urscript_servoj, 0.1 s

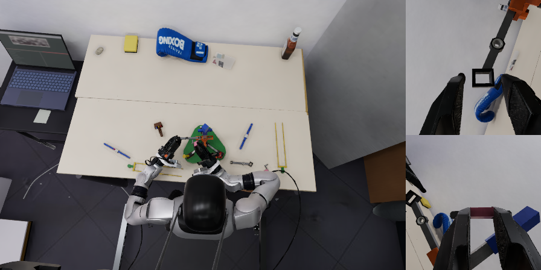R joints -56 -45 89 -40 -10 36 -54, 252 40 202, 65 65 39, 5 -55 84, 19. L joints 2 39 -7 -6 41 -34 17, 293 127 141, 78 -58 25, 3 -36 -93, 34. Camera -13 14 1079, 33 1 -94, 6 -100 1
servoj([-0.9692, -0.7834, 1.5535, -0.6945, -0.1743, 0.6356, -0.9404]) # right
rq_move(194) # right
servoj([0.0265, 0.6862, -0.1247, -0.0974, 0.7070, -0.5874, 0.3005]) # left
rq_move(149) # left

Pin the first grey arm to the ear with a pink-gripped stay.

rq_move(255) # right
servoj([0.0229, 0.6749, -0.1303, -0.1125, 0.7115, -0.5671, 0.2907]) # left
rq_move(255) # left
